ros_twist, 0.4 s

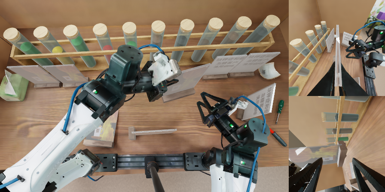R 221 -188 226, 84 51 -20, -17 -10 -98, 71. L 257 -67 337, 24 -88 -41, -96 -27 2, 6. Camera 62 27 786, 31 -1 -95, -2 -100 0

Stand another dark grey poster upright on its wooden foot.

right_twist: {linear: {x: 0.000, y: -0.016, z: 0.002}, angular: {x: -0.21, y: 0.11, z: 0.00}}
right_gripper: {position: 0.072}
left_twist: {linear: {x: -0.005, y: 0.046, z: -0.115}, angular: {x: 0.02, y: 0.01, z: -0.05}}
left_gripper: {position: 0.000}
